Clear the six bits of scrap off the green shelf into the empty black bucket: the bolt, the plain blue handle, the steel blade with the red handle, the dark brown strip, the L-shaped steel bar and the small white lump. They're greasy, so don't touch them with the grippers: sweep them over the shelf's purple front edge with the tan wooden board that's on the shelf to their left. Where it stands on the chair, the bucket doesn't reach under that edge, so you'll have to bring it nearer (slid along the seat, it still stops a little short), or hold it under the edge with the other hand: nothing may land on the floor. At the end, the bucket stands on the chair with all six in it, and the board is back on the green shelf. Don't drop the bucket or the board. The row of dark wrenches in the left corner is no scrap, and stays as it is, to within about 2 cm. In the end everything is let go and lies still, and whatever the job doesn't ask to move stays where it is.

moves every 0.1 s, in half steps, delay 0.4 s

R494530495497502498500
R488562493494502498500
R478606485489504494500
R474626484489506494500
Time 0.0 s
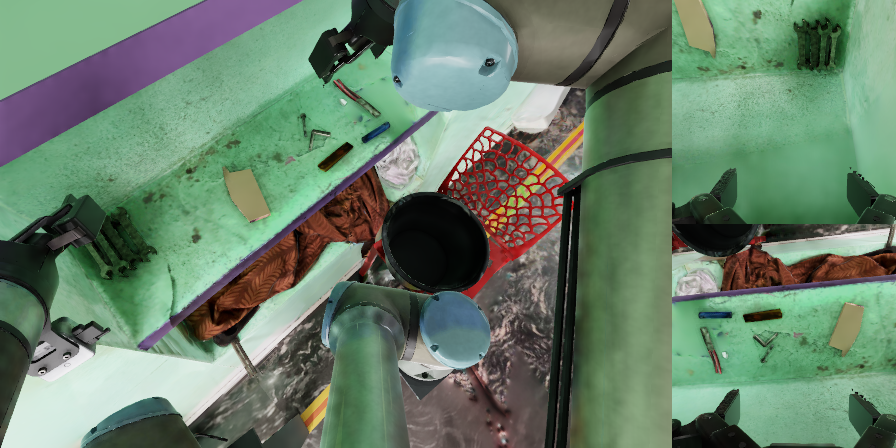C564 R503586353472587541420502440088 L415585290452553569419503441088

R471642482486506492500
R472644483488506493500
R471644482486506492500
R471644482486506492500
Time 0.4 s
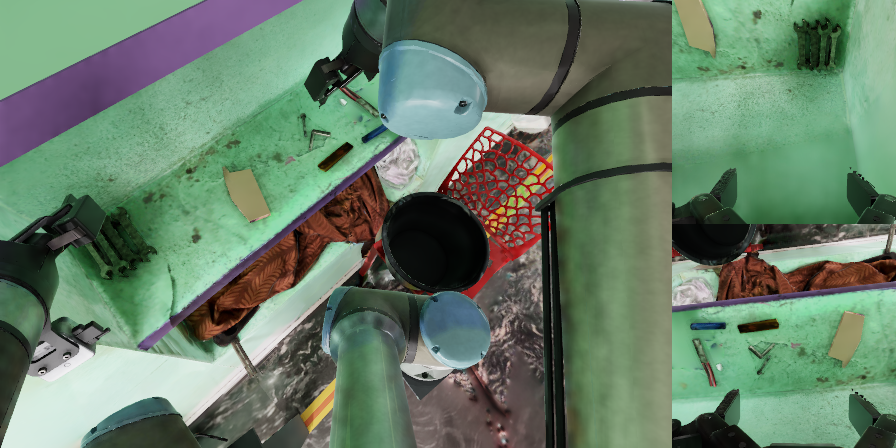C564 R500601351475590537419501442088 L415585290452553569419503441088

R468642485485506493500
R466642485485506493500
R451636494485508493500
R439632503485508490500
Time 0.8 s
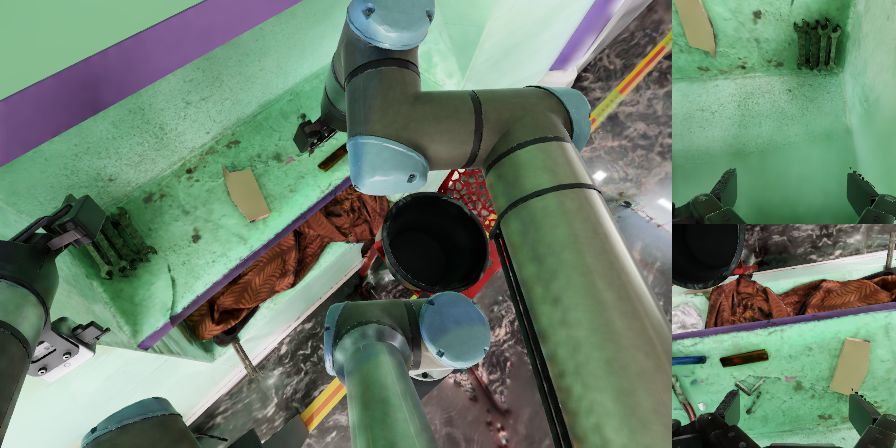C564 R495627348481594530416501445088 L415585290452553569419503441088

R418616519485508490500
R404602528485506490500
R387576546485506493500
R381562554485506493500
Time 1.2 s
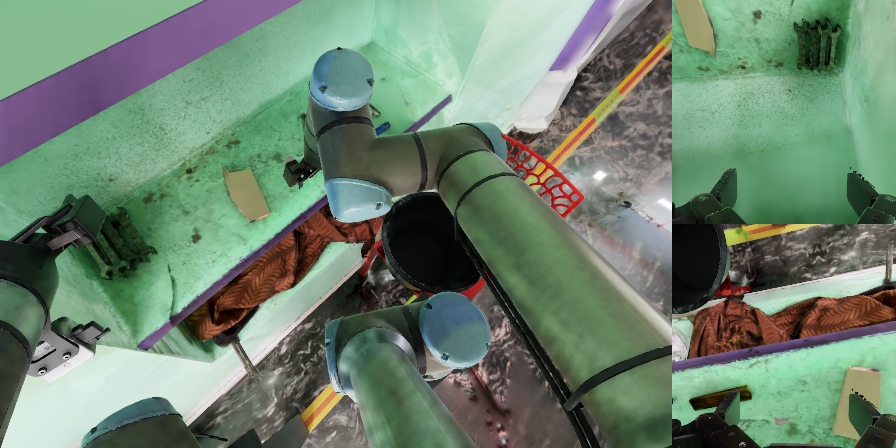C564 R487652347486597522414499449088 L415585290452553569419503441088

R376548560486506492500
R374544559486506492500
R376542560486506492500
R376542560486506492500
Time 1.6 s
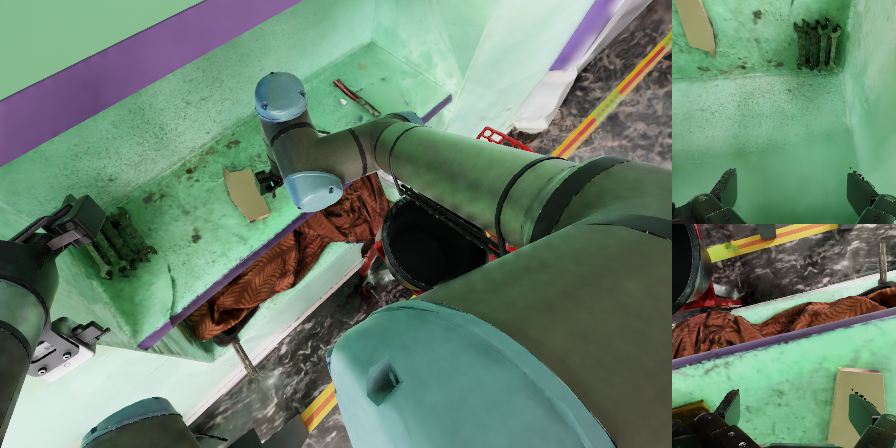C564 R468668354492599513412499452088 L415585290452553569419503441088

R392536552488506493500
R410532543489504494500
R453518524494502498500
R478508511
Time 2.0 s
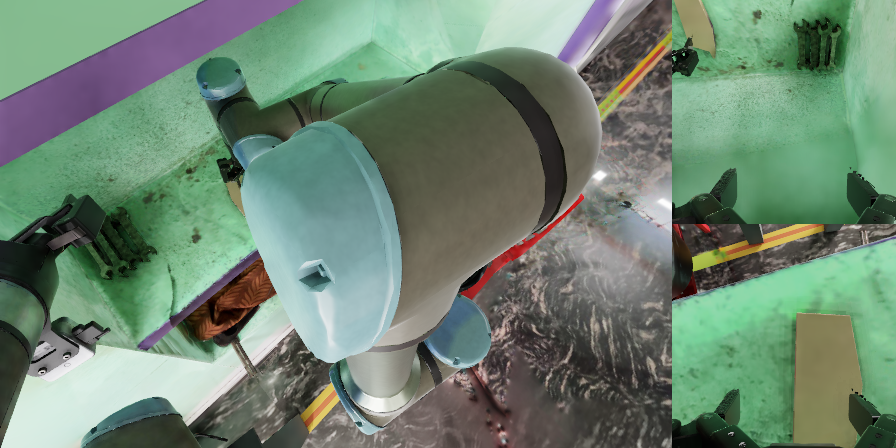C564 R445675364498600504410500456088 L415585290452553569419503441088

R501502498
hold
hold
R502520501
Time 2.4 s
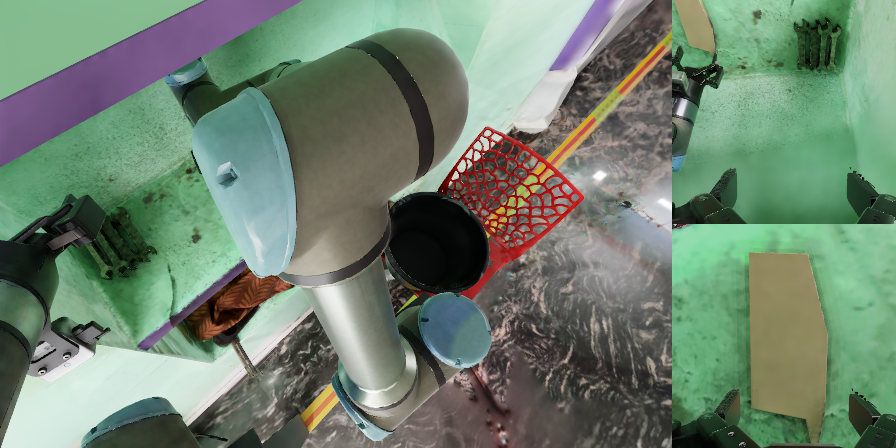C564 R434679370500600500410500457088 L415585290452553569419503441088

R503540502
R504548501500498500500
R504540501
R502532501
R502532501
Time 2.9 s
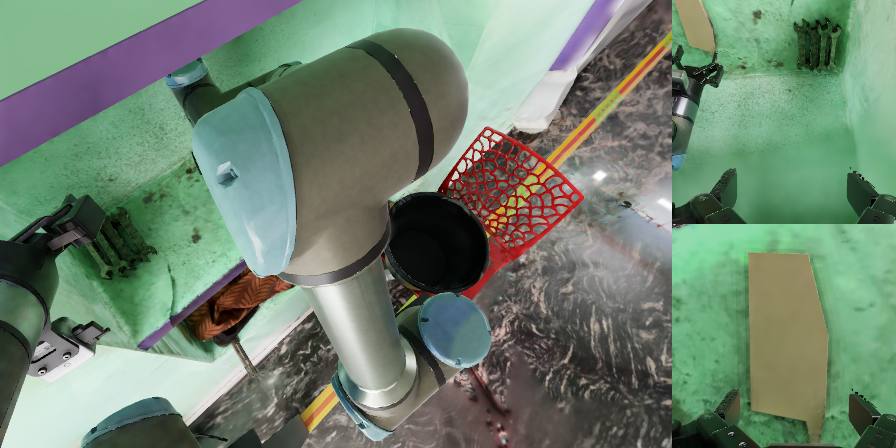C564 R434681370500600500410500457088 L415585290452553569419503441088

R500522500500500500460
R501512498500500500460
R500502500500500500460
R500502500498500499460
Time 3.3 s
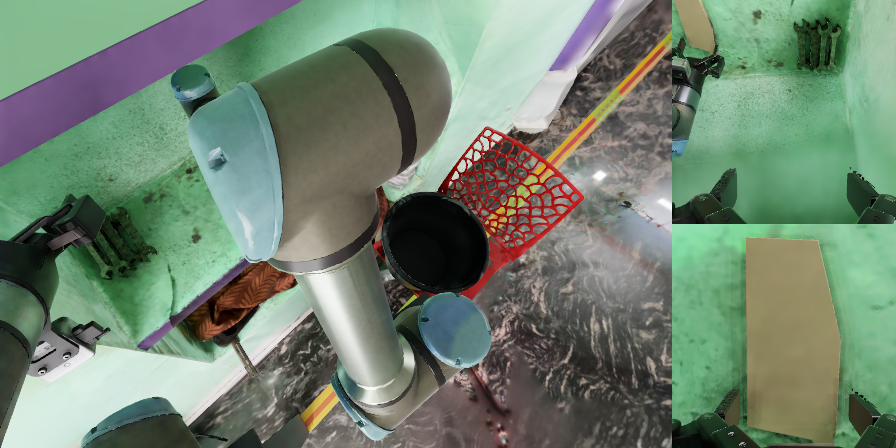C564 R435688370500600500410500456088 L415585290452553569419503441088

R501502498498500499460
R500502500498500499460
hold
hold
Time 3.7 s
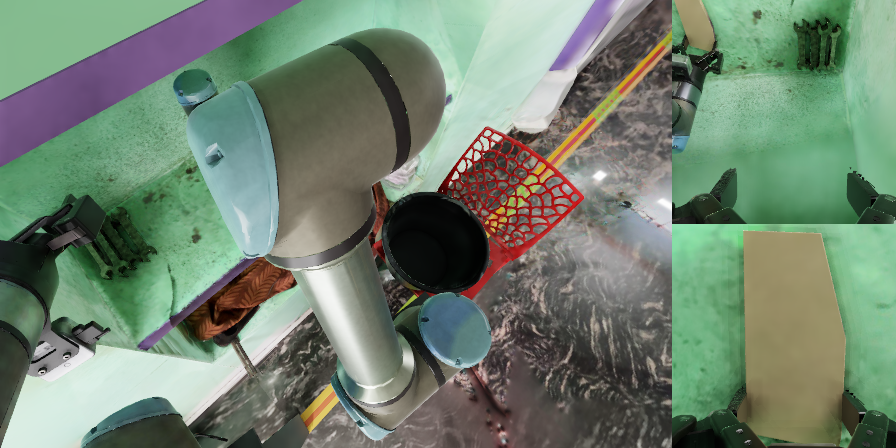C564 R435689370500600500410500456076 L415585290452553569419503441088

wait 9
R508476499 L507520508504492485460
R513450500500500503490 L516540515508486471460
R520436503497510520490 L529576528513472444460
R522440505493518538490 L537594534518466432471
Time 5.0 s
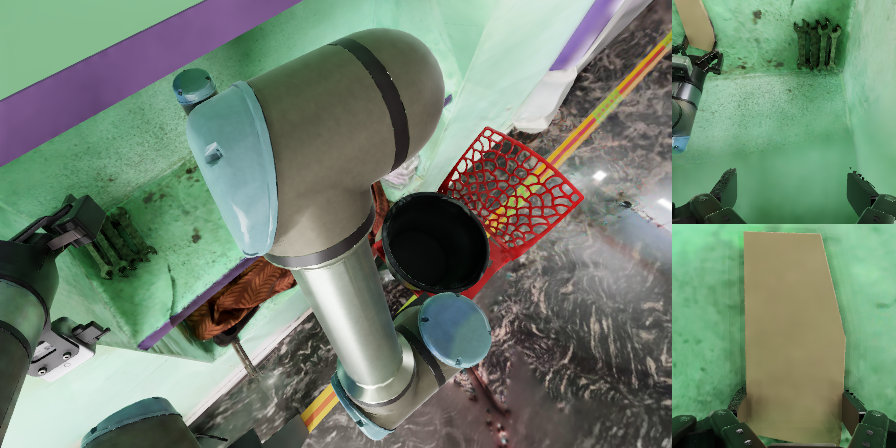C564 R435689370500600500410500456076 L415585290452553569419503441088

R528454507488526554490 L540612542519460421486
R527458508488528560490 L543614542521460419500
R530466511487530564490 L542614546517456414500
R528464512487530564490 L541610548514454414500
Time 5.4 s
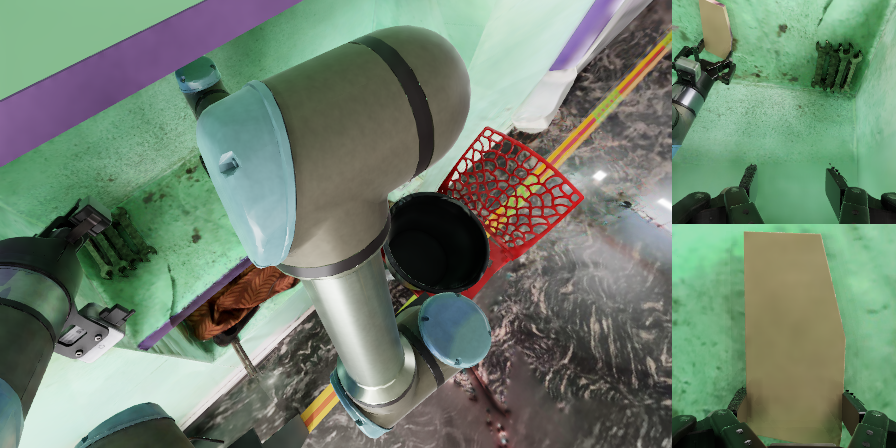C564 R438681370490599497408490461076 L419596294459561567433529432047

R530464511485530564490 L538604555509450415500
R528462512485530564490 L536600557505450417500
R525468510488526554490 L536594561499450418500
R521472509491522547490 L532590563495450419500
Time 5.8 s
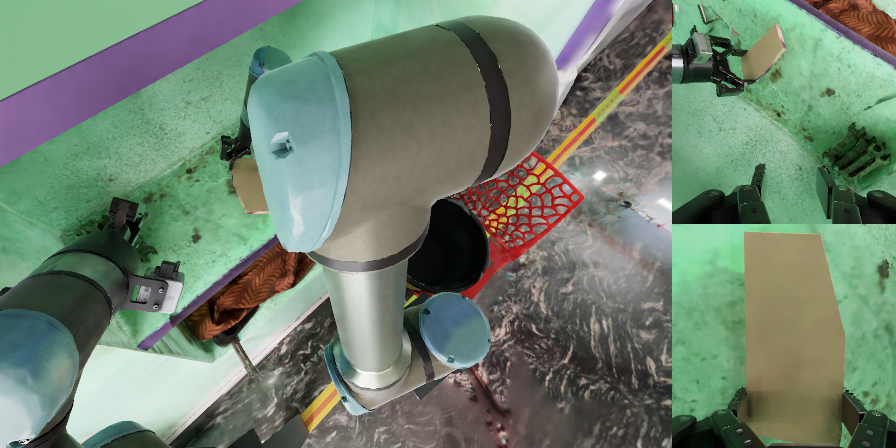C564 R443675372452588495414452480076 L427616302476571566478562425044

R512486504496512525490 L531582568489448420500
R506494502498506512490 L528574571486448418500
L524566575481448418500
L520560577478450421500
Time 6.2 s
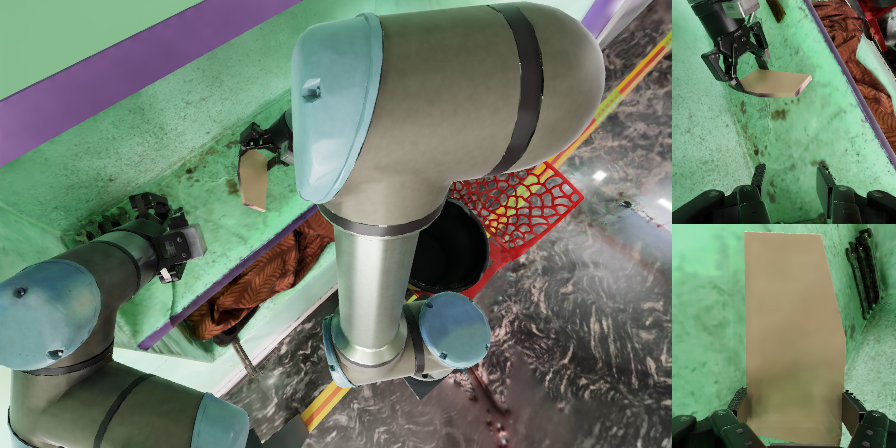C564 R447669373426567498433426496076 L433631311493577563528562427044

L513548580473452428500
L510542577471454431500
L505530581465456434500
L505526581461456433500
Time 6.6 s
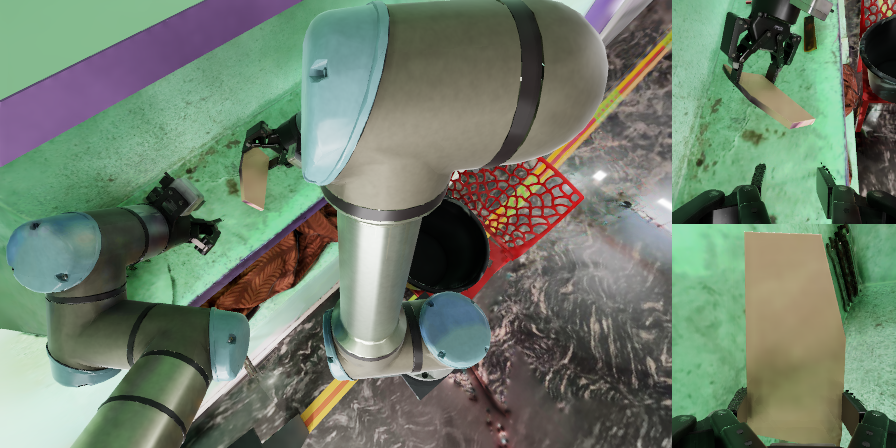C564 R448668374421561500439421500076 L439646326517582555578523442044

L500518584458458436500
L498514583457460438500
L497510572464468449500
L498510557470474458500
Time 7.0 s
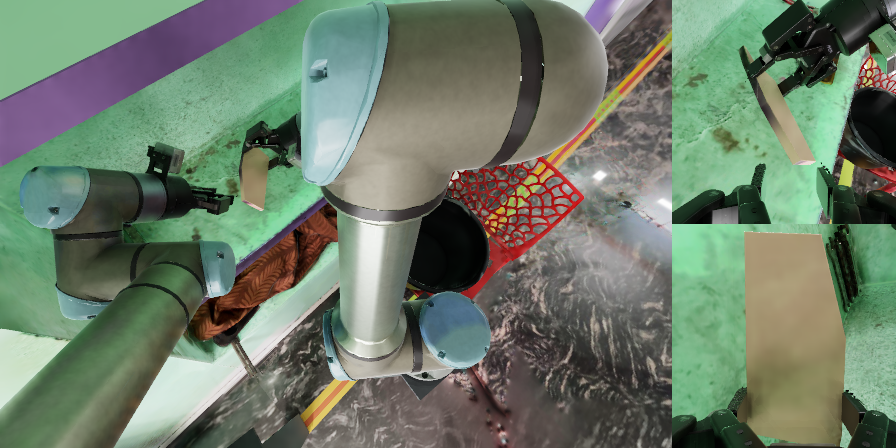C564 R448668374421561500439421500076 L440651339535581547591482463044

L498508529485486478500
L498504512492494491500
hold
hold
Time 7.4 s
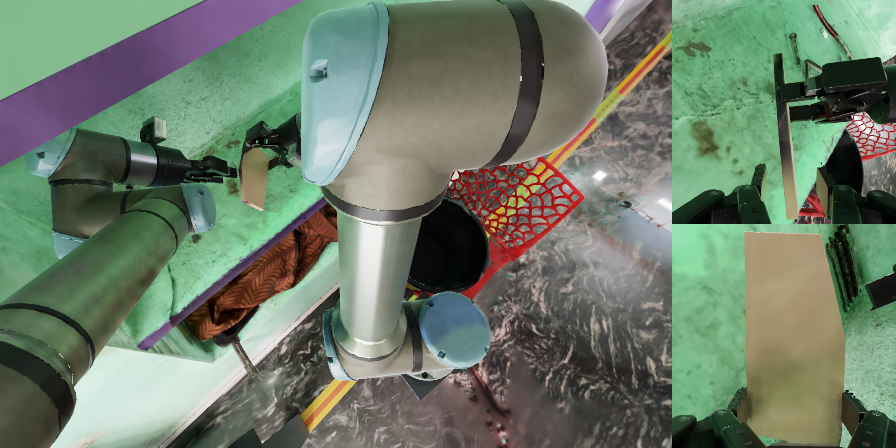C564 R448668374421561500439421500076 L440654352554575539583444493044

hold
hold
L509510507
L519524515
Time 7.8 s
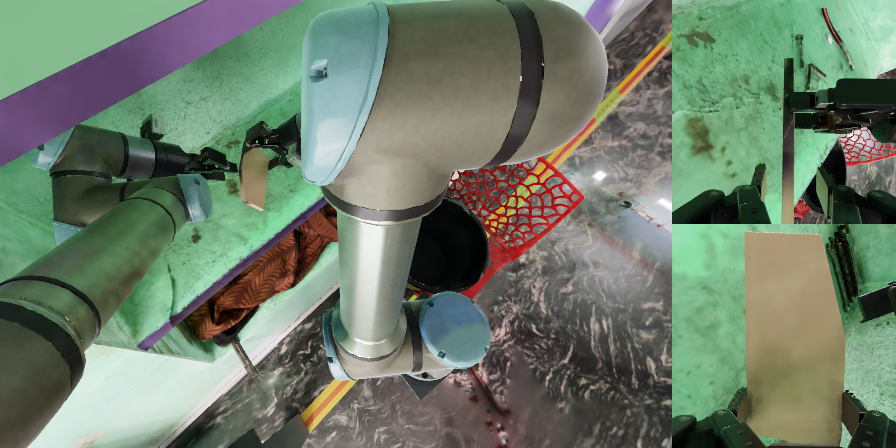C564 R448668374421561500439421500076 L440655355557573537579438500044

L526536518
L528538517
L526538516
L526538516
L517528508500500500460
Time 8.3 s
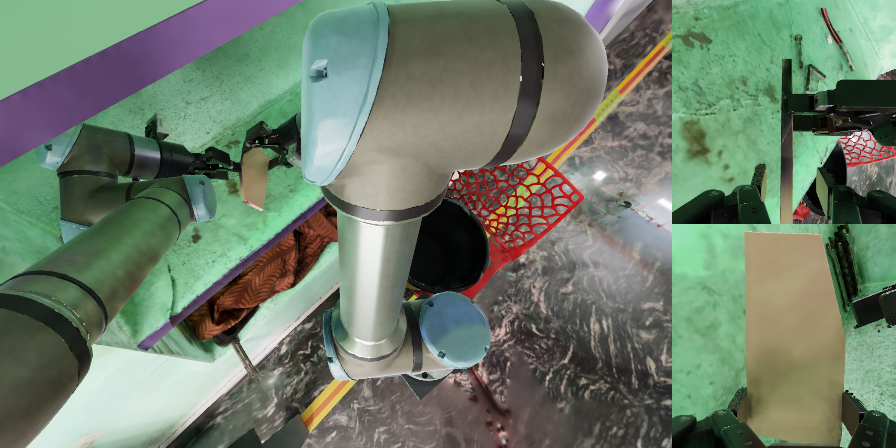C564 R448668374421561500439421500076 L443657357557573537579439500044

L508514503500500500460
L501506498500500500460
L500504500498500499471
L503504500498500499485
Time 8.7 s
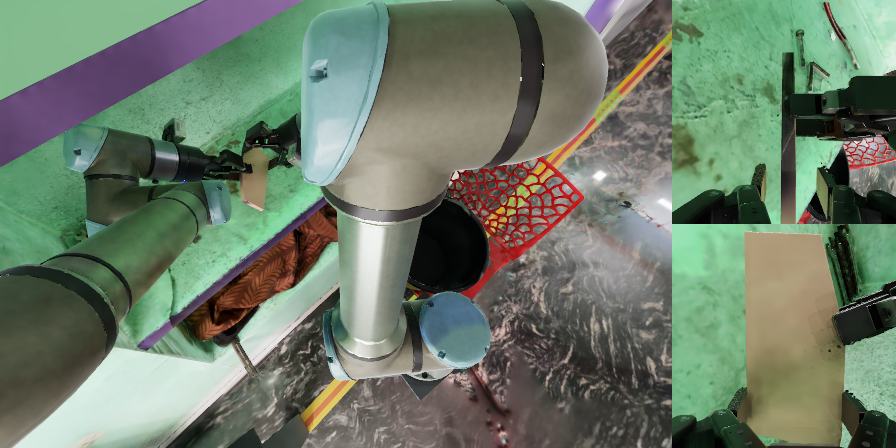C564 R448668374421561500439421500076 L447662360557573537579439500044

L501502498498500499487
L501502498500500500487
L501502498500500500487
R500500500500500500514
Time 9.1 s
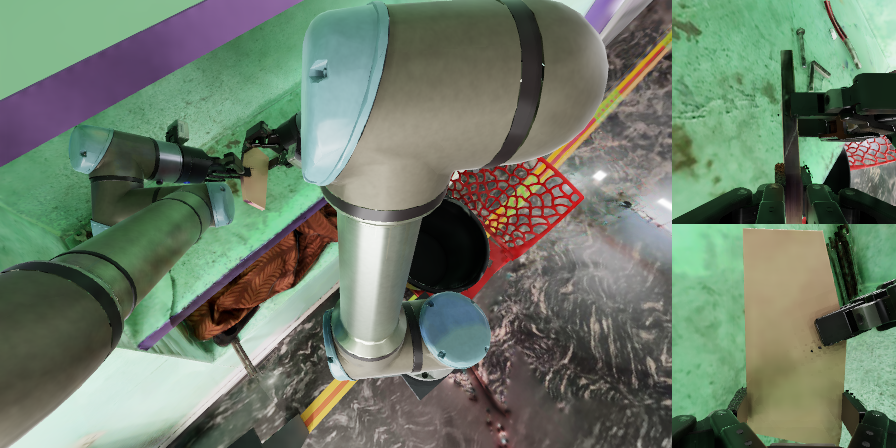C564 R448668374421561500439421500076 L447663360557573537579438500013

R500500500500500500512
R500500500500500500512
R500500500498500499509
R521486509
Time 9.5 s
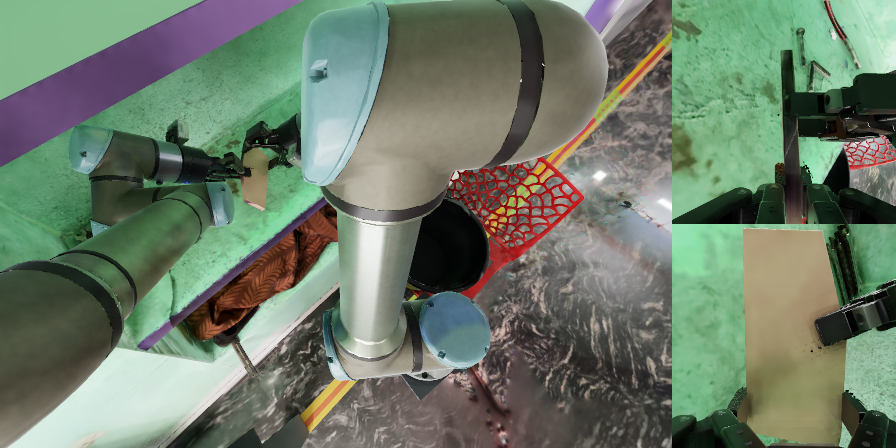C564 R448668374421561500439421500076 L447663360557573537579438500013

R539470521
R572468522501502498500
R587478510501506496500
R620496490499510492500
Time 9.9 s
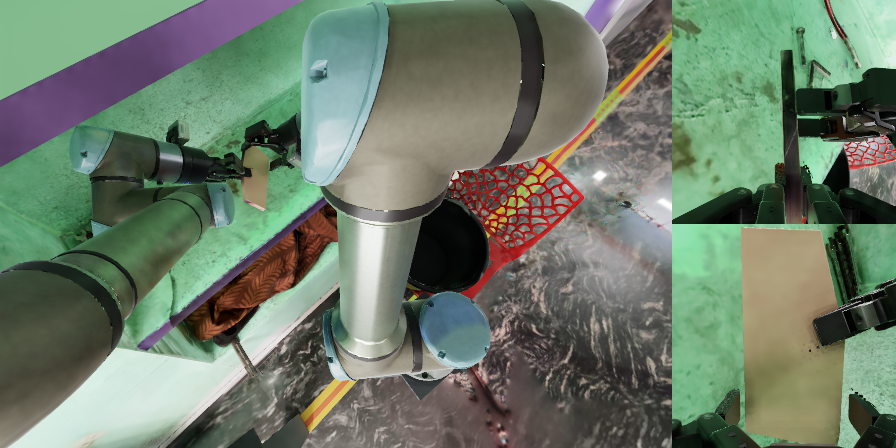C564 R448668373421562500438421501088 L447663360557573537579438500013

R639504480497514488500
R656510473496516486500
R655510472496516486500
R656510473496514486500
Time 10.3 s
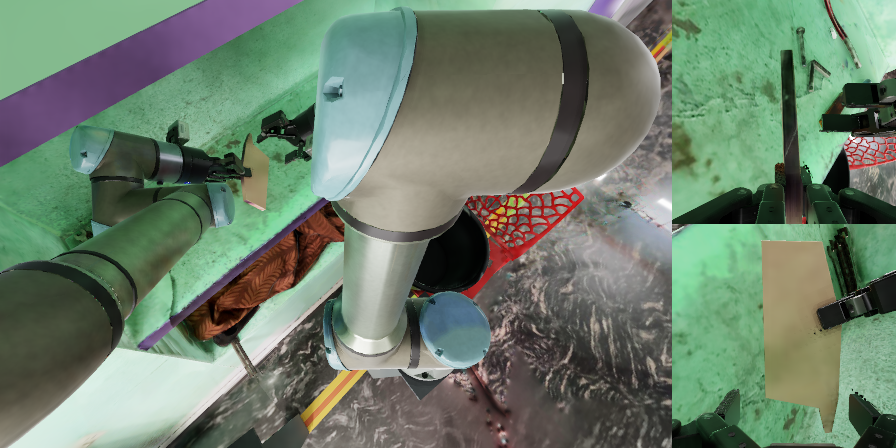C564 R463663376423564502437423502088 L447663360557573537579438500013

R655512472496514486500
R656516471496516486500
R654520469496516486500
R652530470497514488500
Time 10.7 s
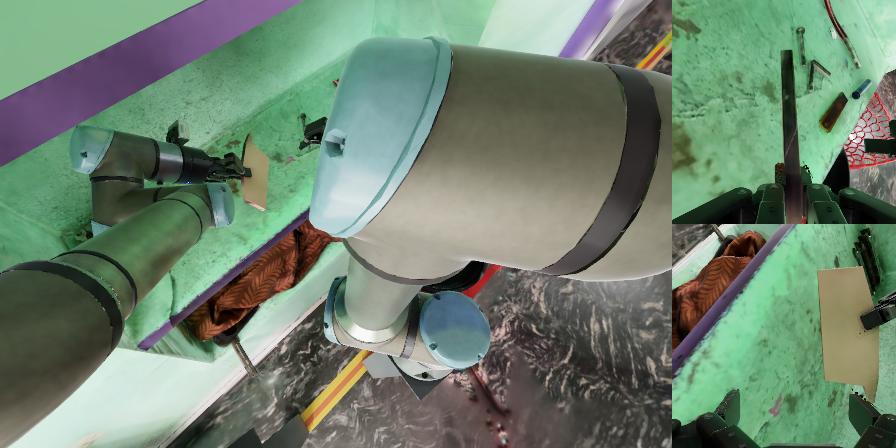C564 R491665371429570507431429511088 L447663360557573537579438500013

R652538470497514488500
R647552469497514488470
R643560468494514488470
R636574467496512489470
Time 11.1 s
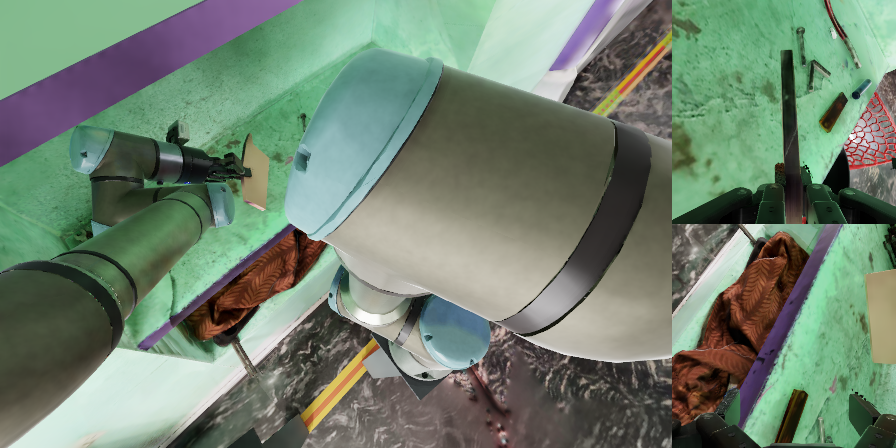C564 R519668365436576512426435519088 L447663360557573537579438500013

R634580466496512489486
R626592467497512490500
R621598466497512490500
R614606468496510492500
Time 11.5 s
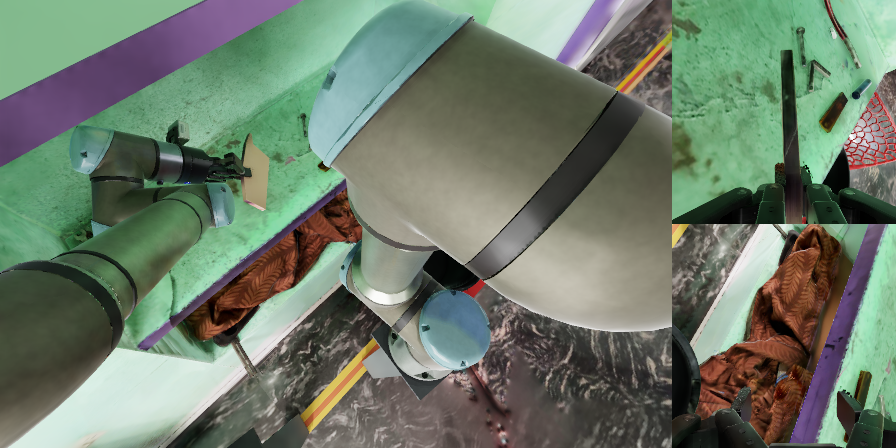C564 R545679360443581515424441527057 L447663360557573537579438500013

R613606467496510492500
R612608469496510492500
R613608467497510490500
R613608467497510490500
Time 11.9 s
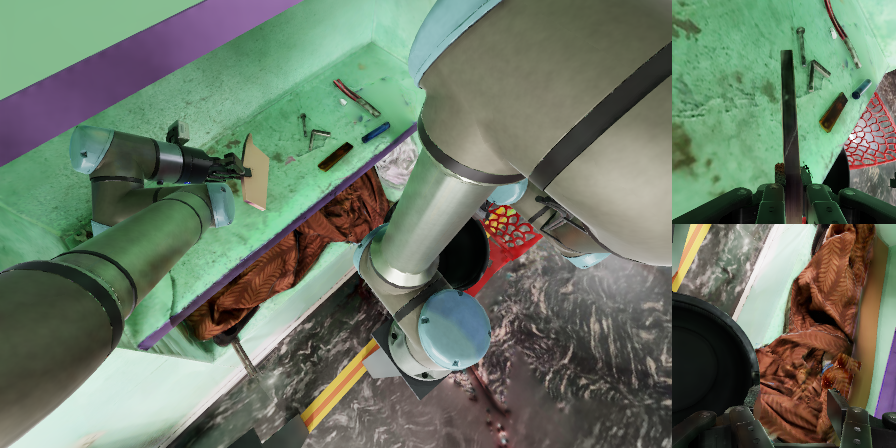C564 R567696354450584518422447534057 L447663360557573537579438500013

R611608466496510492500
R611608466498510493500
R612610469496510492500
R612610469497510490500
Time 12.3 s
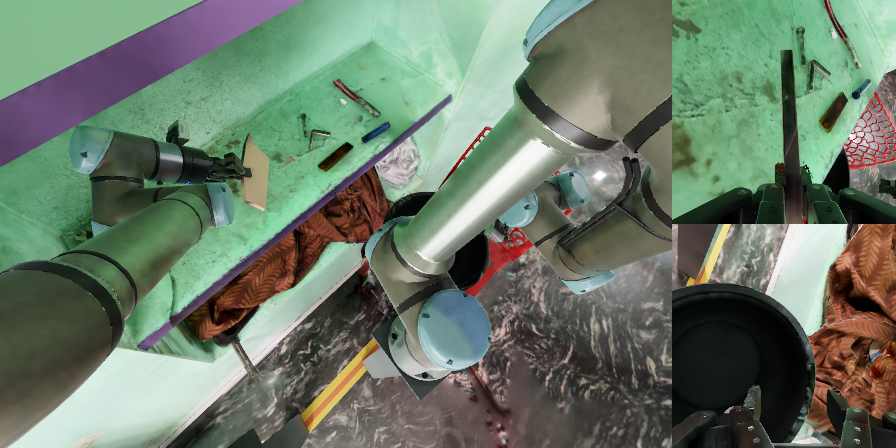C564 R587715348456588519422452540057 L447663360557573537579438500013

R610610467496510492500
R609606466498510493500
R607606468498510493500
R588588473498508493500
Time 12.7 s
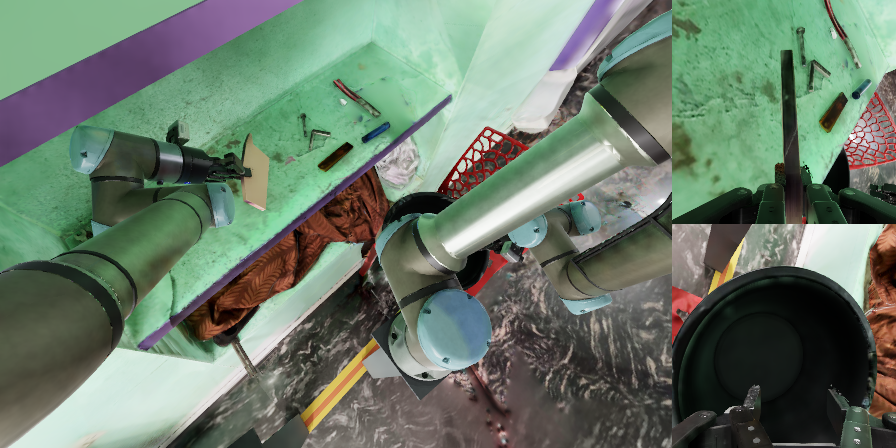C564 R605732344461590520422456545057 L447663360557573537579438500013

R571572478498506493500
R536536487
R516516492
hold
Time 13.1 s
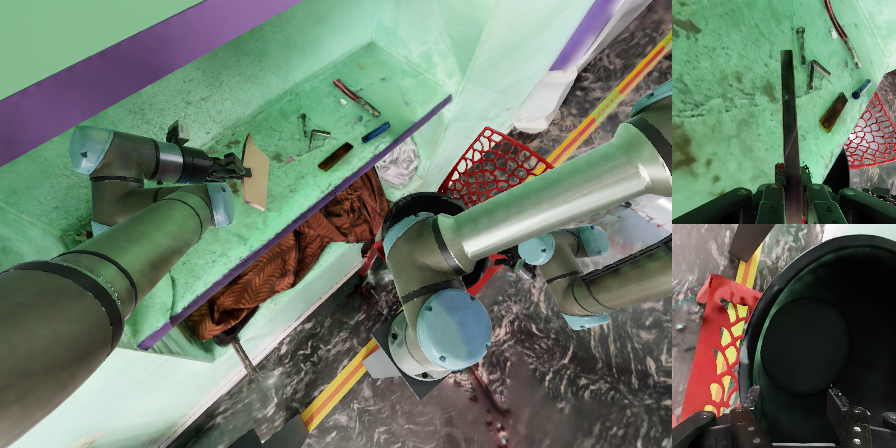C564 R624751338467592521423460550057 L447663360557573537579438500013

hold
hold
R491528498
R481554498
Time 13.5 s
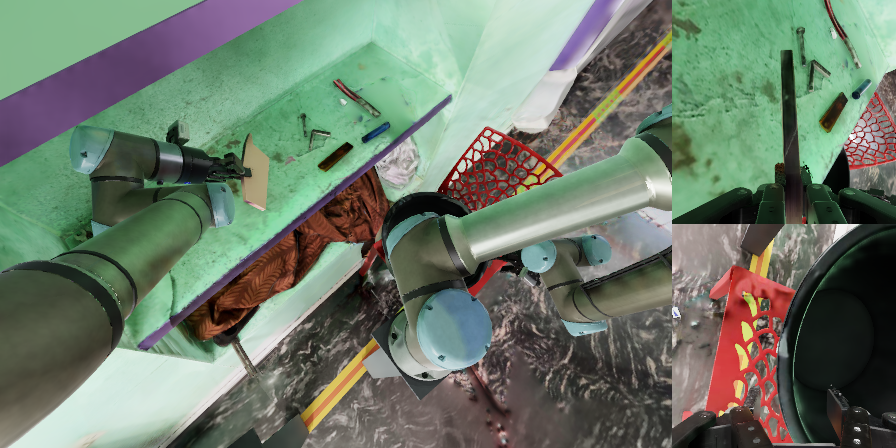C564 R631757336469593521423463552057 L447663360557573537579438500013

R472576500
R472576503
R471578510
R473578514
R475570516
R479560514
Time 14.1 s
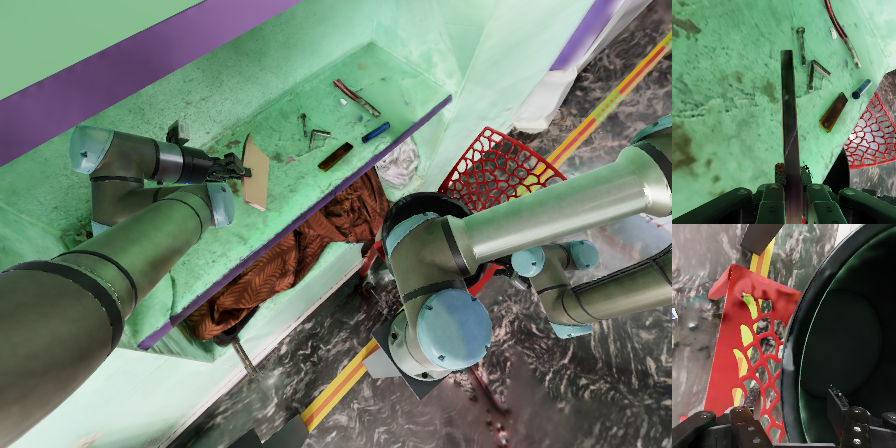C564 R628766336469593521423463552057 L447663360557573537579438500013

R481546511
R485538509
R492522504500500500460
R496512502500500500460
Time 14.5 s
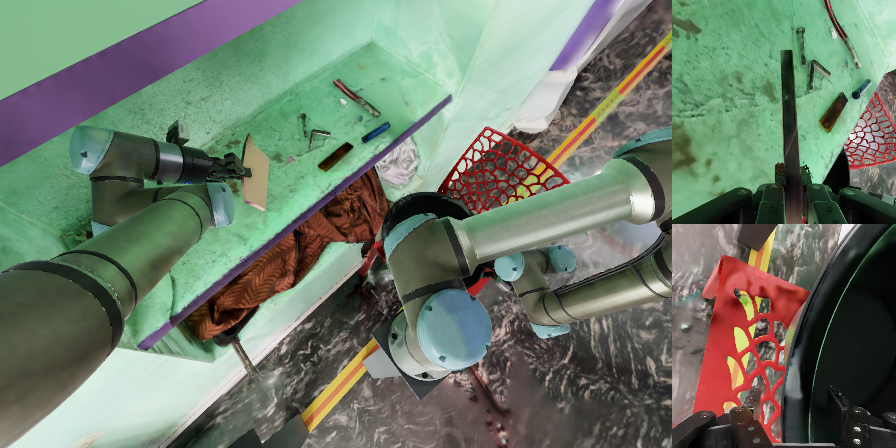C564 R623780338469593521423463552057 L447663360557573537579438500013

R499502502500500500460
R497502500499500502460
R497502500499500502474
R500502500500500500481
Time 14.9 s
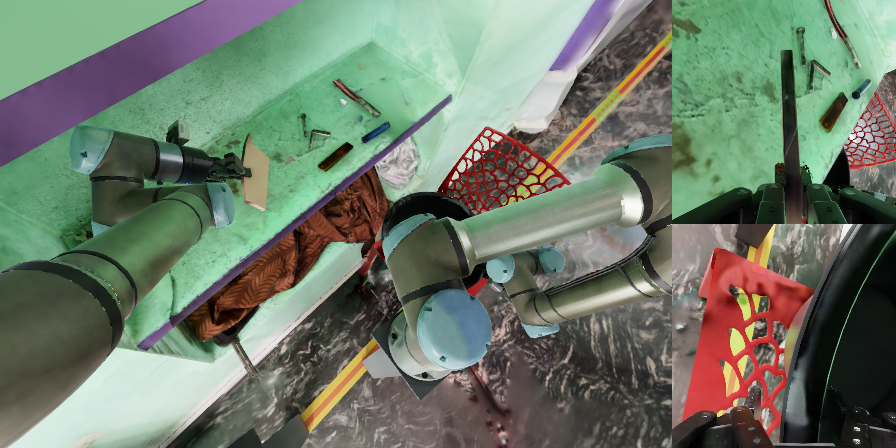C564 R622785339470593521423463552042 L447663360557573537579438500013

R502502501500500500482
R502502501500500500482
R497502500500500500482
hold
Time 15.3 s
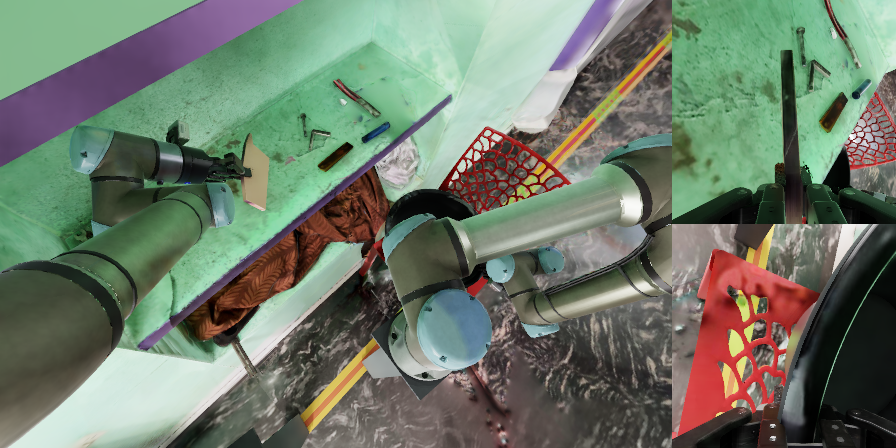C564 R621785339469593521423463552018 L447663360557573537579438500013

hold
hold
hold
R493476502 L518500519506508512490
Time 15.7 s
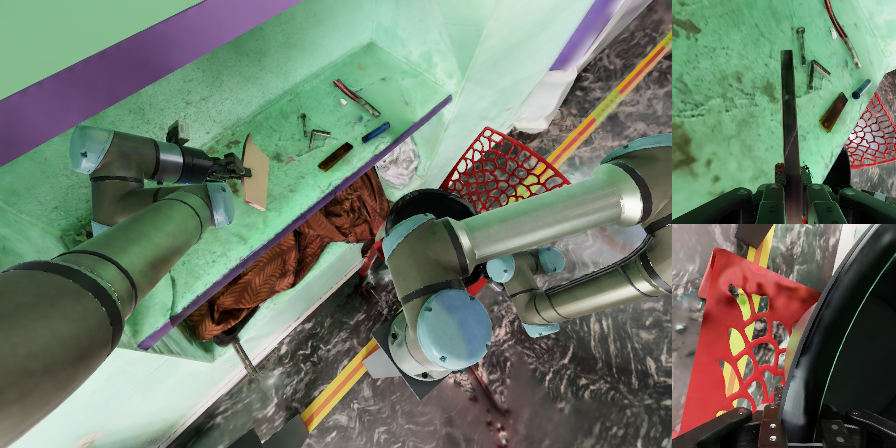C564 R622785339470593521423463552018 L447663360557573537579438500013

R492450504497500498490 L534500537510516526490
R491424505497500495490 L560500566518528545490
R494420508495500491490 L569500577522534553490
R485410509496502492490 L578496588525540558490
R481402511495504493490 L577498586525540558490
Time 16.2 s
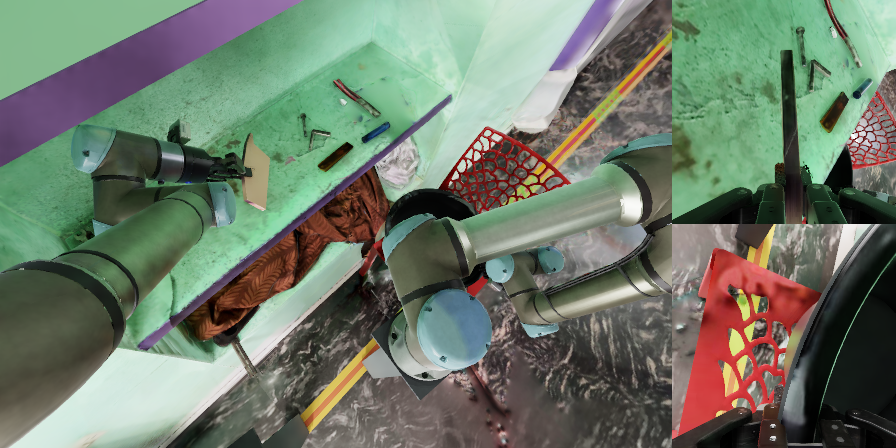C564 R620782340469593521423463552018 L450664362554576537583444495013

R474388510495506493490 L580498586525540558490
R471380510495508493490 L578498585525538558490
R466374511496508492490 L579498593527538560490
R467374512496508492490 L577498602527538560490
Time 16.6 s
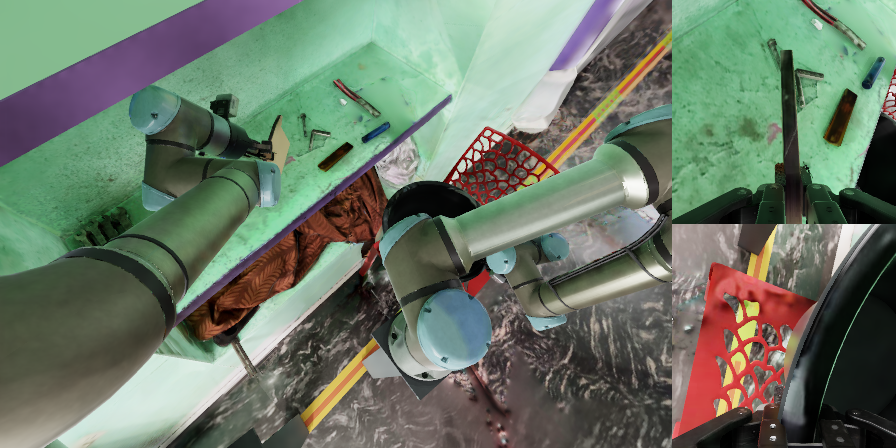C564 R618769341473595518422468553018 L461664375537585538592472472013

R464376513496506492490 L572500618525538555490
R465376515495506493490 L567502627523536551490
R459392523495506493490 L553506639519530541490
R455406531495506493490 L545510643517524534490
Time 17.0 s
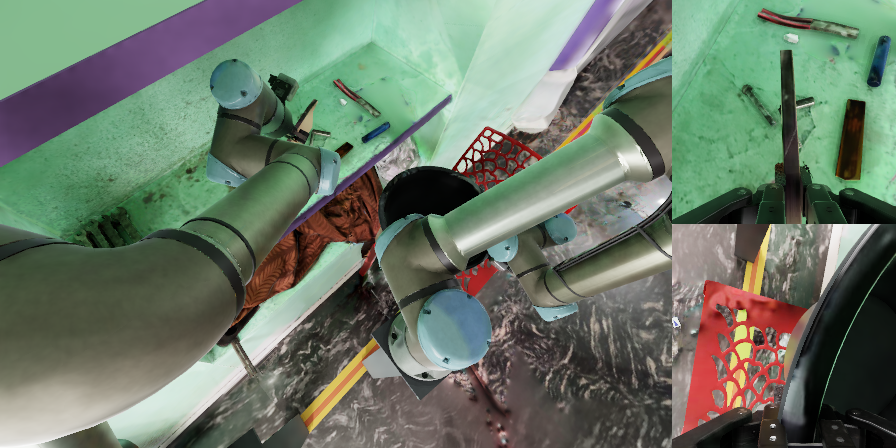C564 R611745343478596516423473558018 L477664393512587547583518447013

R449436541498504496490 L526512648512516520490
R449452549 L516516648508512512490
R444476558 L504516649505508507490
R443484562 L500516648505508507490
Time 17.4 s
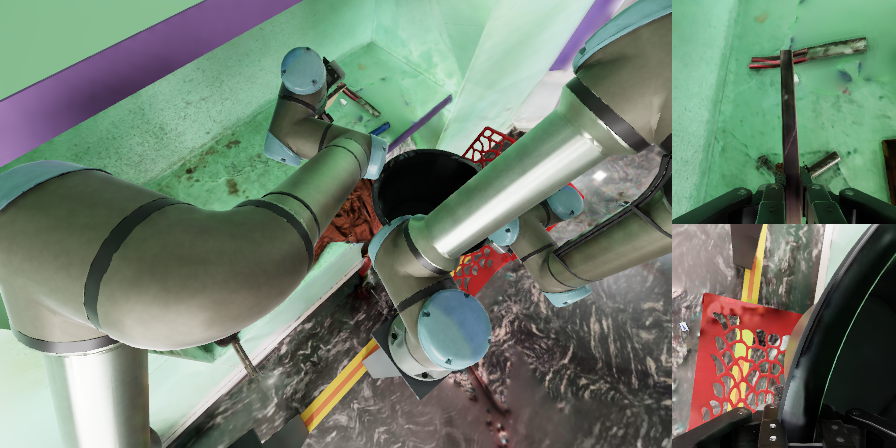C564 R603725346482598514425478562018 L487664418499582557562545436013

R446492562 L502514626503506505490
R448494559 L498514608505506504490
R469496536 L498508560
R488498518 L497504526
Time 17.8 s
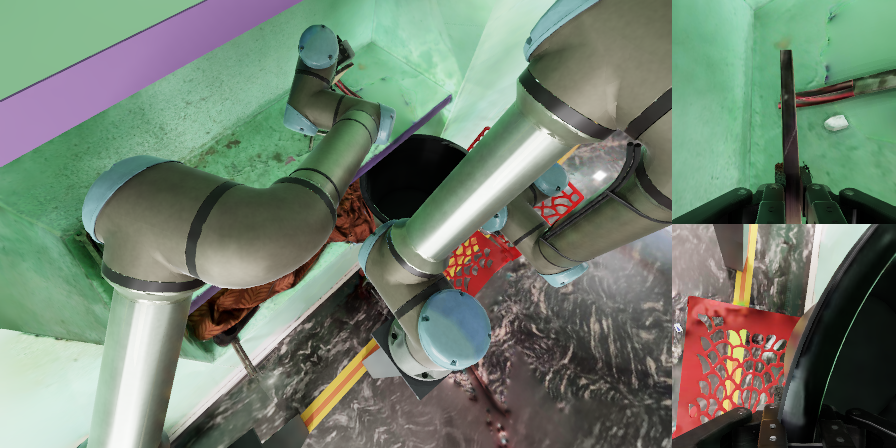C564 R593719355483598513425478563018 L489667444497579561555552435013

R505498504
R505498504 L500494500
R504498501 L500494500
L500494500
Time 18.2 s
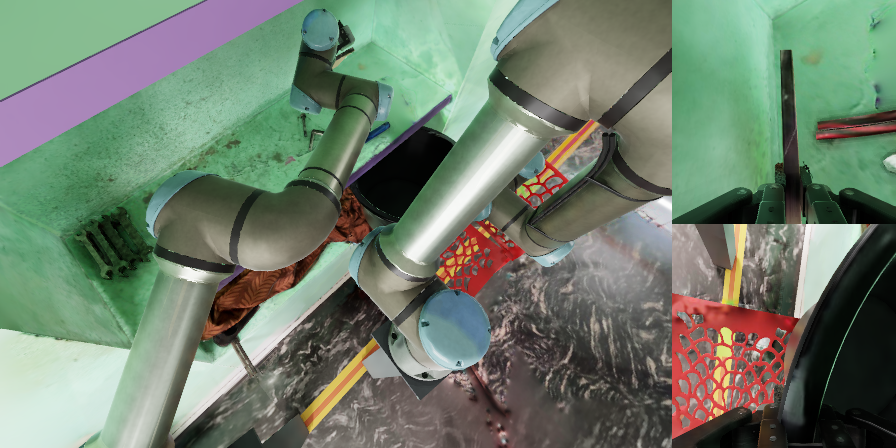C564 R586719363483598513425478562018 L489669458498578562552554434013

L499492502
L499492502
L500494500
L500494500
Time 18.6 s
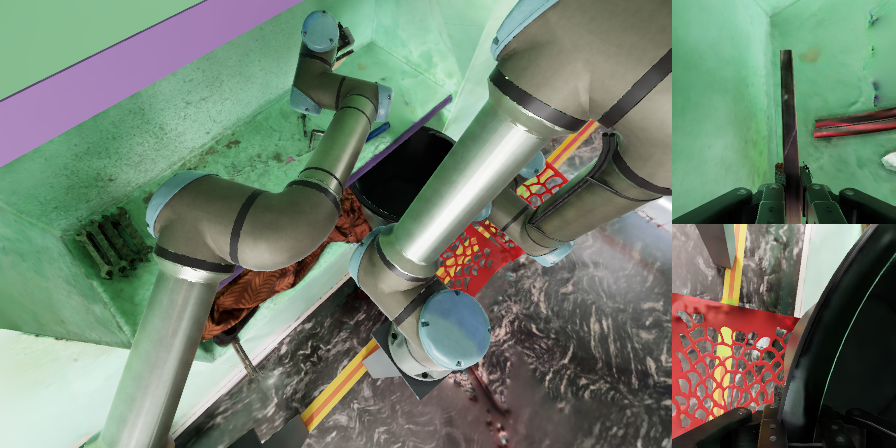C564 R586719363483598513425478563018 L489669458497578562552554434013

L500494500
L499494502
L499496502
L499496502
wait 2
L500516500
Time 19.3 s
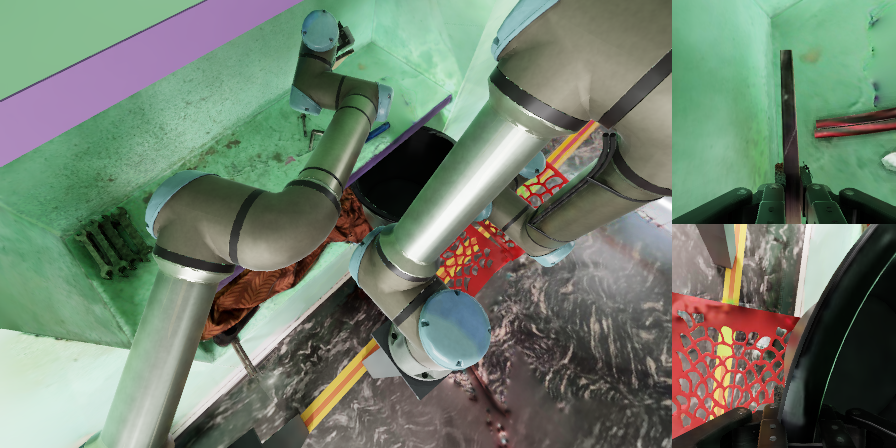C564 R587719363483598514425478563018 L489669458498578563552554434013

L500534500
L500546500
L500546500
L500536500
L498532499
L498520499
L500516497
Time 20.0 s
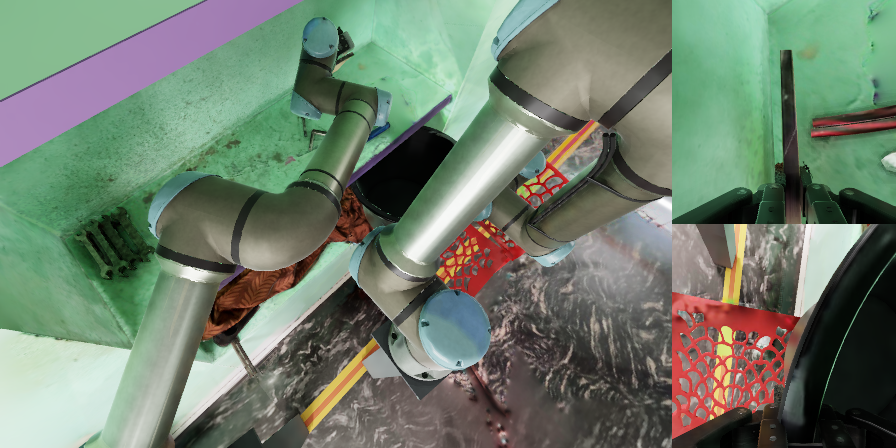C564 R587718363483598514425478563018 L489674458498578563552555435013

L500512497
L500512497
L500512497
L500512497
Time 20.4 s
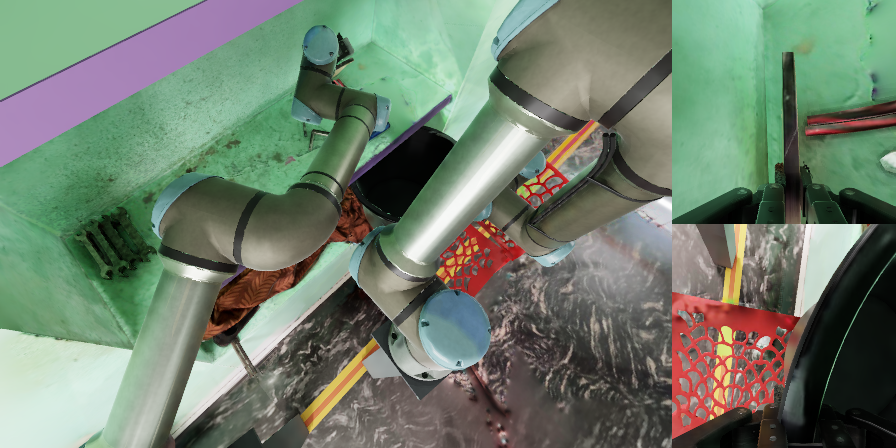C564 R587718363483598514425478563018 L489676458498577563552555435013

L500512497
L500510497
L500510497
L500510497
L500510497
L500510497
L500510497
L509502489496498499490
L517492478494498498490
L533492465494498495490
L542492460494498495490
L548492456493498492490
L549492454492498494490
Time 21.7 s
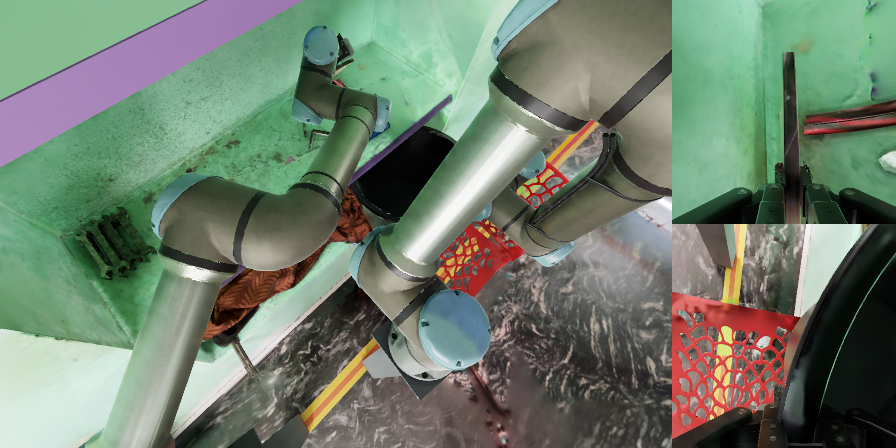C564 R587718363483598514425478563018 L490676457497579562553553434013

L549494454493498492490
L548492456492498494490
L548492456492498491490
L549492454489498491490
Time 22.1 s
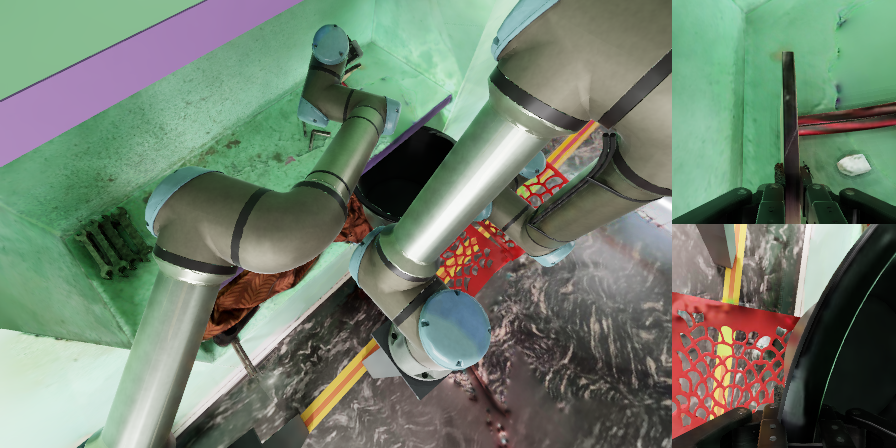C564 R587718363483598514425478563018 L496676450499581559556549433013

L549494454489498488490
L547492453487498490490
L546492455487498487490
L549492454486498486490
